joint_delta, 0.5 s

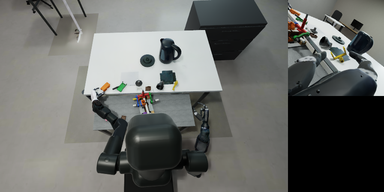R joints 11 -16 -29 -17 10 -10 9, 354 -358 154, 75 66 -3, 58 -64 51, 43, tips -2 95 168, -4 159 182, -10 98 117, -31 99 119, -48 100 120. L joints -46 2 66 20 79 6 -33, 571 414 27, 62 -49 -62, 62 79 -1, 58, tips -7 103 160, -6 182 167, 8 110 110, 33 113 109, 41 114 111. Camera 40 24 1092, 40 1 -92, -2 -100 -2

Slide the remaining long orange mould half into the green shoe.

R500500500500500500500506t500500500i500500500 L495498498535501493537501t500501500i500499500
